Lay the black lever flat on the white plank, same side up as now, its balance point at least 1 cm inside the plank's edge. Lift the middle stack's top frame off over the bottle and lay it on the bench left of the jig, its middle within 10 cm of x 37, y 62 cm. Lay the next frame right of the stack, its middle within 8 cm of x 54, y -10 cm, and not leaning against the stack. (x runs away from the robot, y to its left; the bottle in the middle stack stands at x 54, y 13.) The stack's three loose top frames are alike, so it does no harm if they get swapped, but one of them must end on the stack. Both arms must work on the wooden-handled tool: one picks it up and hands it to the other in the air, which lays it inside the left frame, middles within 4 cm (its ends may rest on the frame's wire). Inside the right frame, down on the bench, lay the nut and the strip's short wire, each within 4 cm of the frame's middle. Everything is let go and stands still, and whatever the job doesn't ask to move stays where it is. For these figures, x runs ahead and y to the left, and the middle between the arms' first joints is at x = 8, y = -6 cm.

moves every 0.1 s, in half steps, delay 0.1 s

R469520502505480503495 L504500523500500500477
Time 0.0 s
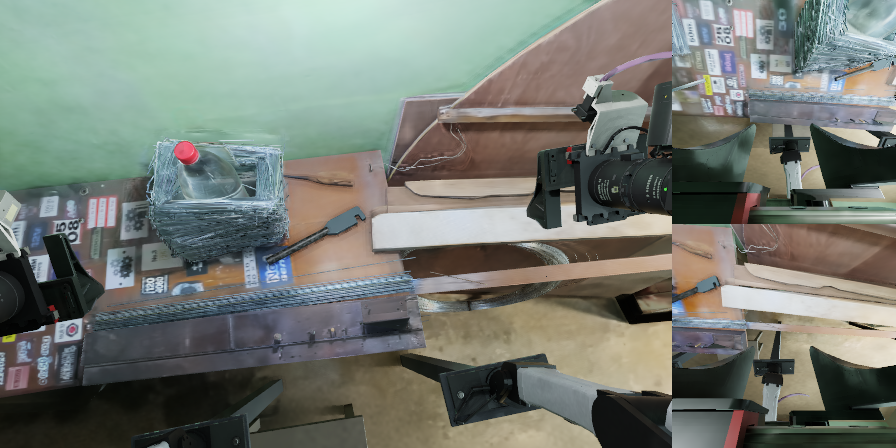C573 R588628296492589545598499518087 L413626261491588548598498521087

R440538504509460504495 L505500546500500500477
R411554499513440507491 L507498567502500500463
R393552493516428509494 L512490576505500503475
R388552490518422512491 L517484581511500506473
R386554490518420512494 L520484585514500511486
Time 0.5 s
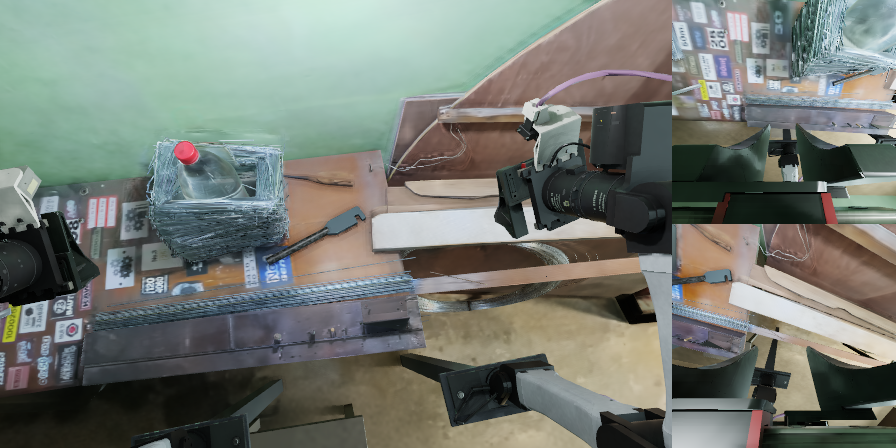C573 R573640298476585547588498548075 L415629273493589545598498520035

R386556490516418511491 L530492608518504520484
R386556488516418511494 L540498626521504527491
R386554488518416514491 L544508627522504531488
R384556487518416514493 L538516618520502533493
R384560487518416514490 L524522582513500525495
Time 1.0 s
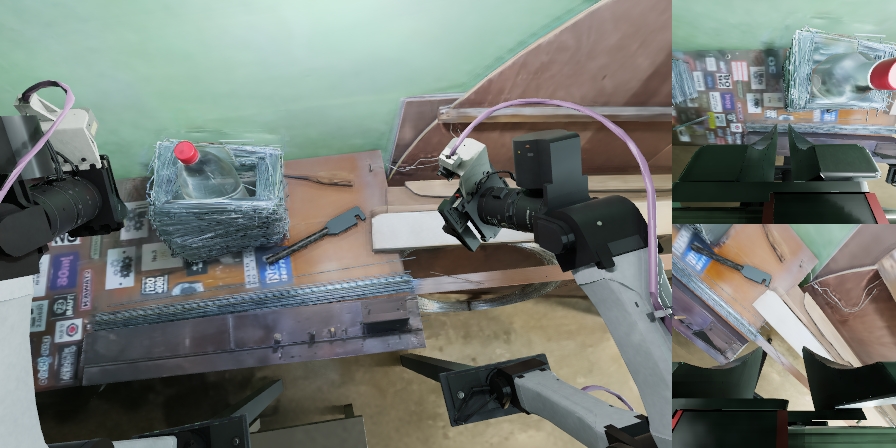C573 R552652299450578538554494584060 L424631299484579559599510514012

R382566487514416511494 L513538556503496517500
R385568485514416511491 L507550536498496510500
R386566488516416511494 L510554533499496506500
R387564486516416513491 L511538518
R387564486516414513494 L508518510
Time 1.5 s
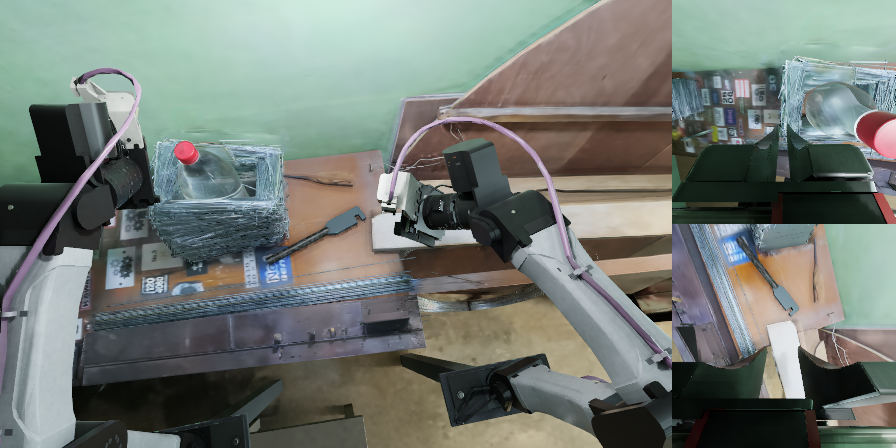C573 R531667300433573515507487599047 L427640307478577559597517515011

R386560488517414516490 L505504507
R382548497523414519493 L503500507
R382532507524426523494 L505500507
R384528508522436523500 L505500507
R394530510517458520500 L505500505
